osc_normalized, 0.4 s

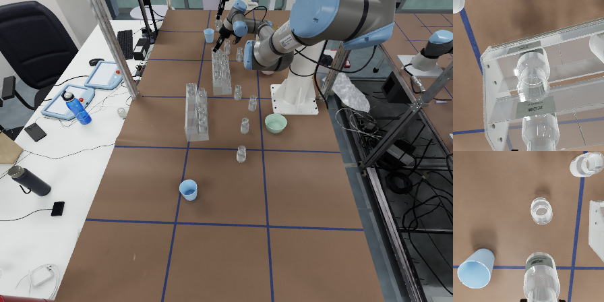R 472 -509 259, 34 -1 -94, 2 100 -1, 37. L 483 -313 150, 49 -10 -86, 19 98 0, 48. Camera 367 1110 1000, 2 -58 -82, -100 -3 -1

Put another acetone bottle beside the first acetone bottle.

[-0.002, 0.263, 0.023, 0.000, 0.000, 0.018, 0.99, 0.016, 0.283, 0.343, -0.004, -0.004, 0.033, -0.11]
